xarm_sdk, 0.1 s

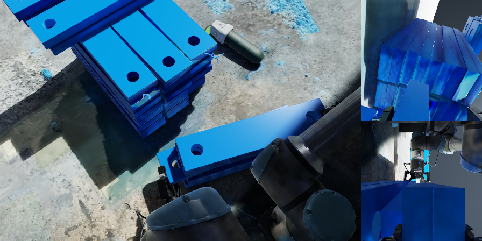R 211 -623 178, 28 96 1, -1 -1 100, 69. L 367 -98 141, 93 -38 -1, 12 27 96, 88. Camera 121 13 1100, 34 -24 -91, -57 -82 0
right.set_servo_cartesian([211.1, -622.8, 177.8, 89.4, 0.1, 163.5])
right.set_gripper_position(665)
left.set_servo_cartesian([367.3, -98.1, 140.7, 90.5, 17.2, 67.9])
left.set_gripper_position(850)

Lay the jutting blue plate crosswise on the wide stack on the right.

right.set_servo_cartesian([211.1, -622.8, 177.8, 89.3, 0.2, 163.5])
right.set_gripper_position(271)
left.set_servo_cartesian([367.9, -97.3, 147.5, 90.4, 17.3, 68.0])
